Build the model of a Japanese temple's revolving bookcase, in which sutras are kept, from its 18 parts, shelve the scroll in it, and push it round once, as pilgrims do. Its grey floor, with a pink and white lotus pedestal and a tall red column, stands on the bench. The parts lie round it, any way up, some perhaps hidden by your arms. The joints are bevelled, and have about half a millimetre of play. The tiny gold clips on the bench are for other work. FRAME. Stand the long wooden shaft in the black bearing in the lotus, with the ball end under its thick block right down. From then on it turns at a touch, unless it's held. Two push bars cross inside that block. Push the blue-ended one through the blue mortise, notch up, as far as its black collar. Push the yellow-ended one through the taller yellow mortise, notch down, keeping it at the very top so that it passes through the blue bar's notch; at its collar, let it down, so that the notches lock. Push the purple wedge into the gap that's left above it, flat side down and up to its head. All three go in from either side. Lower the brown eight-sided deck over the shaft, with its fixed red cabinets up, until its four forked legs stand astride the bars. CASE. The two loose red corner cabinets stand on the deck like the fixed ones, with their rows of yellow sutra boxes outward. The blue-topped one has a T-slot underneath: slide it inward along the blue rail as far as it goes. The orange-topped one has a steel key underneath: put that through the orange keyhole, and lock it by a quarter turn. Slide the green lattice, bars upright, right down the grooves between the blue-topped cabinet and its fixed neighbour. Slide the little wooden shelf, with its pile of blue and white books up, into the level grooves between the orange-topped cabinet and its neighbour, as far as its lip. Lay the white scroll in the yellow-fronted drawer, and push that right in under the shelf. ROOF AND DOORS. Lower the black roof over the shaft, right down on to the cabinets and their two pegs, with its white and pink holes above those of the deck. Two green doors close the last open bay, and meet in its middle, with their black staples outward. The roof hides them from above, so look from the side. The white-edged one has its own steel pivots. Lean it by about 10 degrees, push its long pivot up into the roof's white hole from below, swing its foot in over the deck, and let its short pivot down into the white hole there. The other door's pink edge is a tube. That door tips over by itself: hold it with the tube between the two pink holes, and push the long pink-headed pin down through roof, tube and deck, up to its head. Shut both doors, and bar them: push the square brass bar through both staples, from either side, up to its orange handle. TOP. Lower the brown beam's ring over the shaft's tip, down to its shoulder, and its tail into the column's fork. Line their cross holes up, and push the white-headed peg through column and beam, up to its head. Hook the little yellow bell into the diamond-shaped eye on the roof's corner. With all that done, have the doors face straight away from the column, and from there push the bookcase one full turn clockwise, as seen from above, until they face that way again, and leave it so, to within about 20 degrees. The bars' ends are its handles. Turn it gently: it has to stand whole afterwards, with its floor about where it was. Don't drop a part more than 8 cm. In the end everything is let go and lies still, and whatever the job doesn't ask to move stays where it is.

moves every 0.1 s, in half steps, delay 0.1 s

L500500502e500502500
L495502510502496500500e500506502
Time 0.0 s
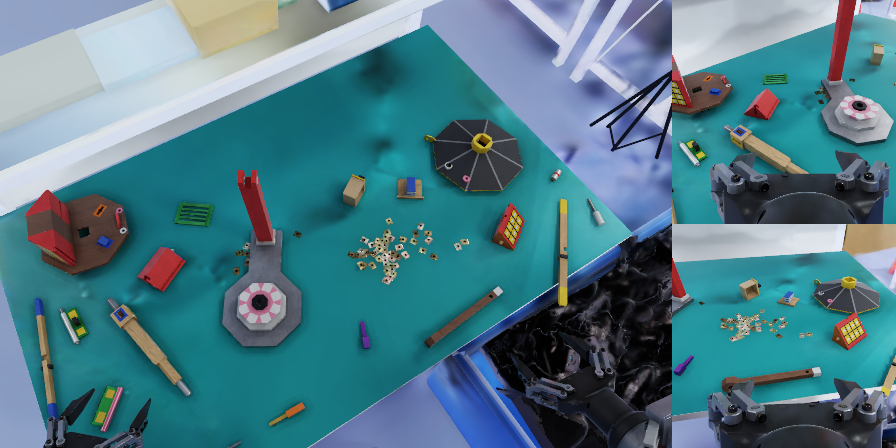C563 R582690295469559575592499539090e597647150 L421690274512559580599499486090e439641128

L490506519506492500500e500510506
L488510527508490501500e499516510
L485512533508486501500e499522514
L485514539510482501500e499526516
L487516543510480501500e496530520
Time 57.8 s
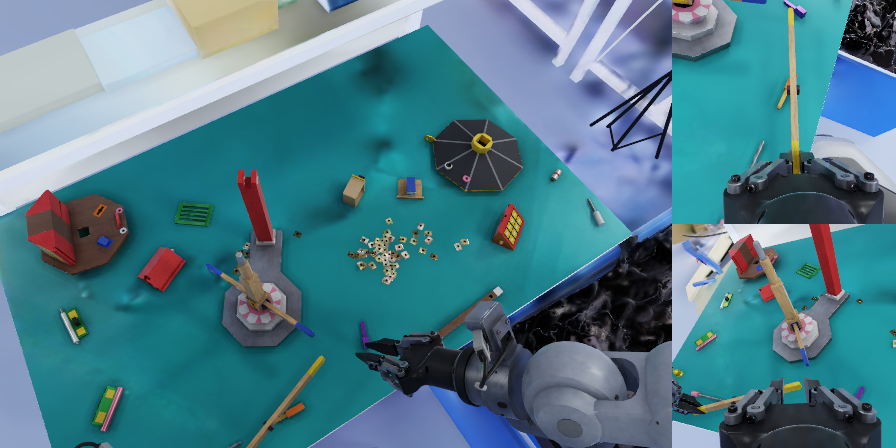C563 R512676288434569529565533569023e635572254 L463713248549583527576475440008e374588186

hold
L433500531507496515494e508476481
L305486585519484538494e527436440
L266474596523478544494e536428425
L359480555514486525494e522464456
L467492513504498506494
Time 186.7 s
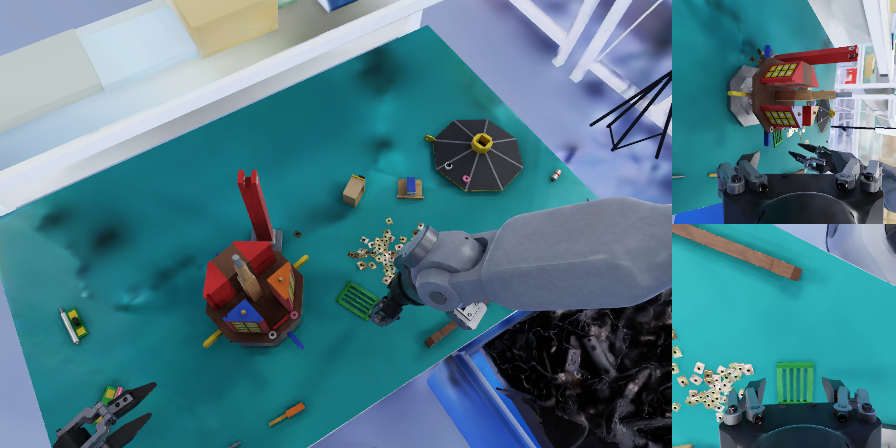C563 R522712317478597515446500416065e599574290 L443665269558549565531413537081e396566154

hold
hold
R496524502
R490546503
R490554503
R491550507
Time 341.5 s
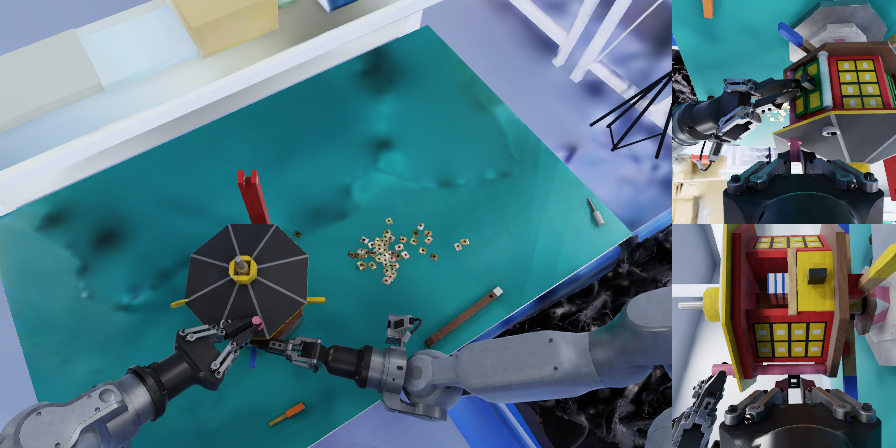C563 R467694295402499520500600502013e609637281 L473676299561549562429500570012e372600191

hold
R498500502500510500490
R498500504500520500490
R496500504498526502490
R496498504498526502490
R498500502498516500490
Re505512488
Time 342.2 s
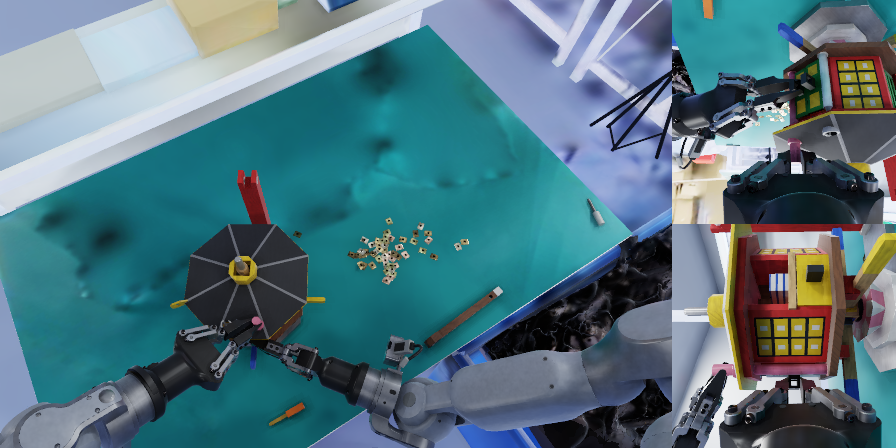C563 R466694296407499536500600502013e609642279 L473676298561549562429500570012e372600190

Re507506491
hold
hold
hold
R500500500500500500514 L500502502502500500514
R500500500500500500507 L500502502502500500507
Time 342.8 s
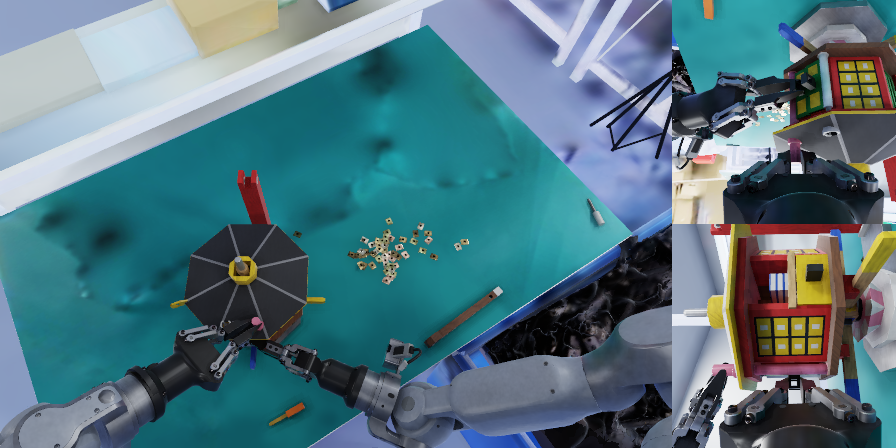C563 R466694296407499538500600502013e609643277 L473676298561549562429500570012e372600190

R500500500500500500505 L500500502500500500505
L504494500
L504494500
L504496500
R510500497 L494490494
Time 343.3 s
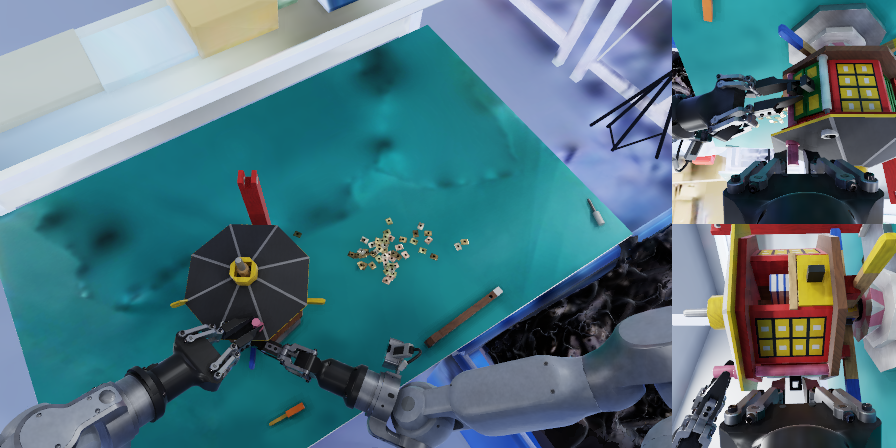C563 R466694296407499538500600502019e609643277 L473677298561549562429500570019e372600190

R523500492 L487486485
R529500488 L478482480
R527502486 L478482480
R523502488 L479484484
R517502489 L483486487
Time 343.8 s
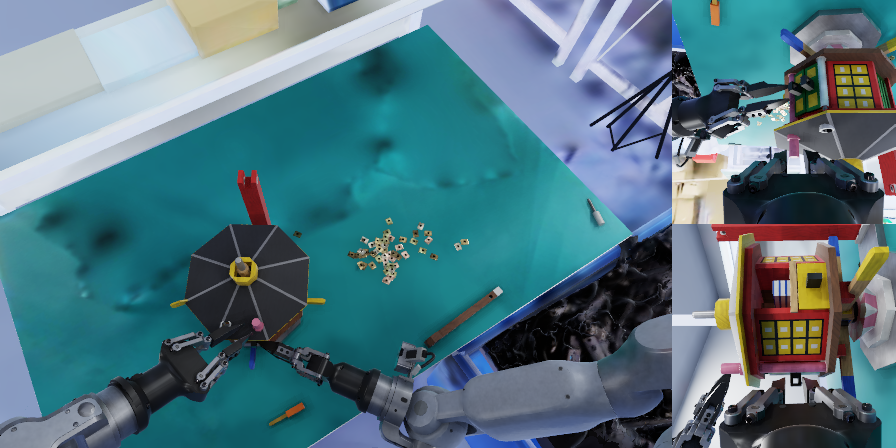C563 R471693294407499538500600502019e613641275 L469673294562549562429500571019e374598182

R515500491 L487490489
R513500493e513500487 L489492491
R510502495e513502487 L491492491
R506500496 L493494493
R506498496500500500505 L496496498
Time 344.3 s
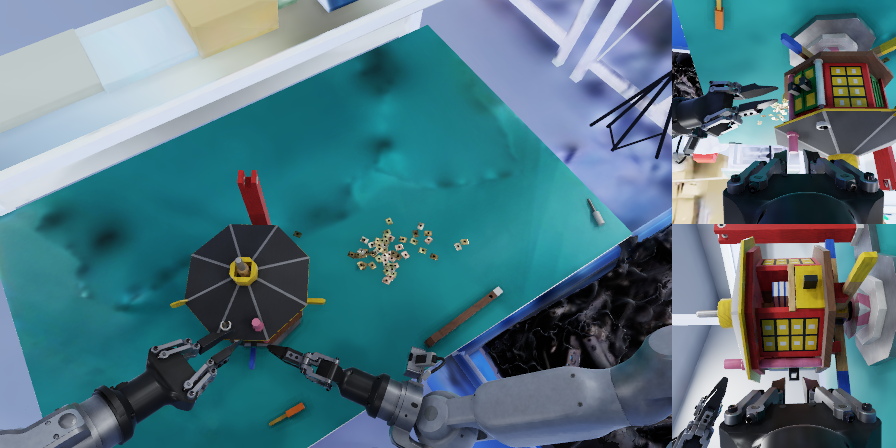C563 R475694292407499538500600502019e616641273 L467671292561549562429500571019e376596176

R510500495500500500505
R510500495
R506502496
hold
hold
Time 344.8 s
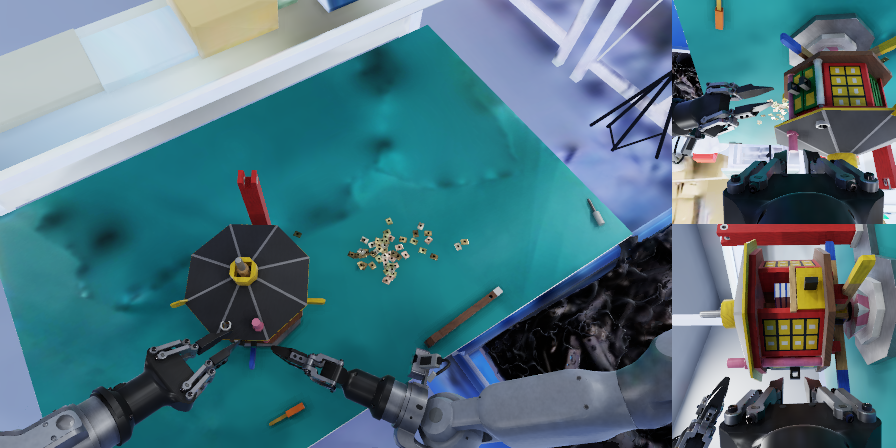C563 R476693292407499538500600502024e618640272 L466671292561549562429500571019e376596174

hold
R502498496512490497500 L495504486493496487500
R504494494525482494500 L490510469486490475500
R508494503531480492500 L475516464482484471500
R508496499531480492500 L471514466482484469500
R510498499531480490500 L460510471486482471500
R510496499531480490500 L454508472486478471500
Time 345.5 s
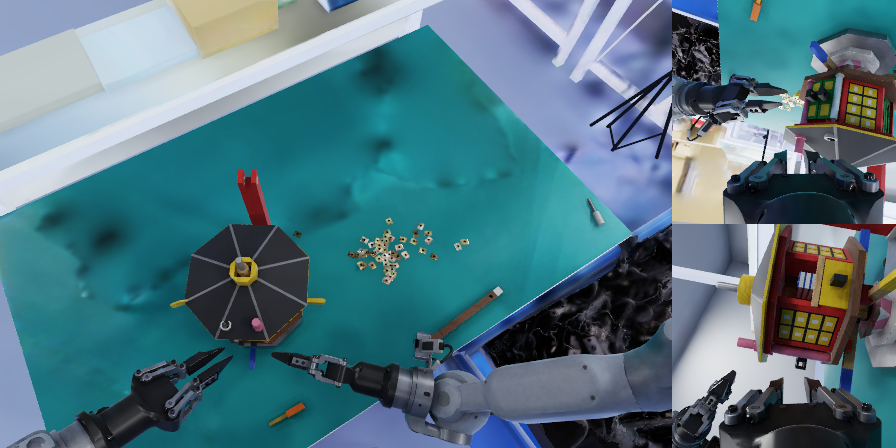C563 R477692289402497521503597524024e618634275 L463671285566541563426524562019e379593168

R512498499531480492500 L442504471488474473500
R512500495531480492500 L432504473490472475500
R512502497529484492500 L424504476494472479500
R510500497525486492500 L424504478495474486500
R508500499519488493500 L435504481497478490500
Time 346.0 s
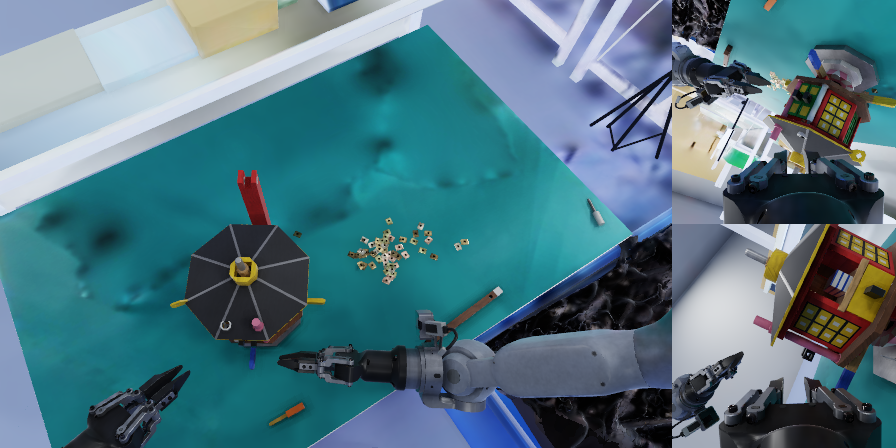C563 R480692287400501504503587549024e618627279 L447670279559531575422545543019e386588157

R508500499518488495500 L435500481499480492500
R510502497520486496500 L429500478498478494500
R508504497520486496500 L422500478498476496500
R504502500512492497500 L455502484498486496500
R506502494516490495500 L483504493
